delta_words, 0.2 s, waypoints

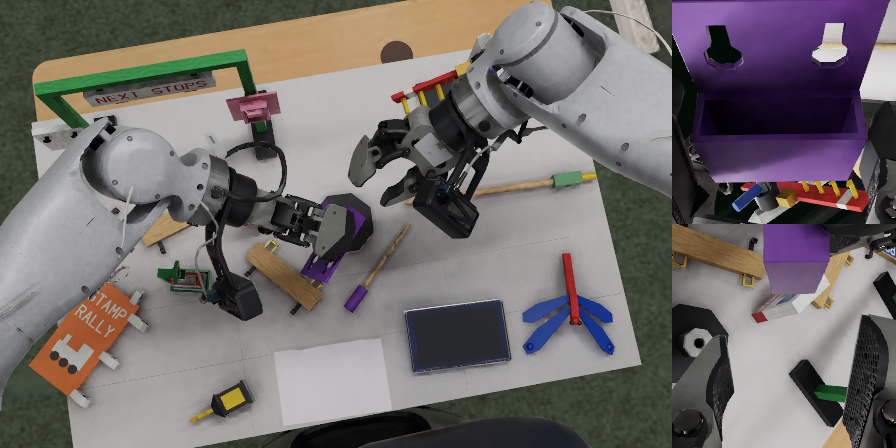R 39 945 208, -71 56 -43, -70 -56 44, 50. L -9 956 155, 82 54 -20, -49 83 25, 70. Camera 1186, 0 99 17, 100 0 0

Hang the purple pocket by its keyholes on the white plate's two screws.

R right 0 open 42 L left 29 up 23 away 9 tipaway 0 close 25
